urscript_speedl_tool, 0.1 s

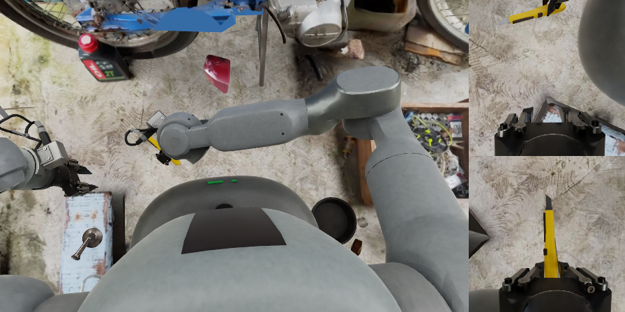R -164 832 161, -28 96 6, 62 13 77, 21. L -347 752 72, 10 99 1, 49 -4 -87, 41. Camera 1000, 4 98 18, 100 -4 0

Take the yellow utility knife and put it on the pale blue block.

speedl(in_tool([0.082, -0.032, -0.090, 0.17, 0.11, -0.62]), a=5) # right
rq_move(255) # right
speedl(in_tool([0.119, -0.087, -0.041, -0.12, 0.25, 0.60]), a=5) # left
rq_move(145) # left
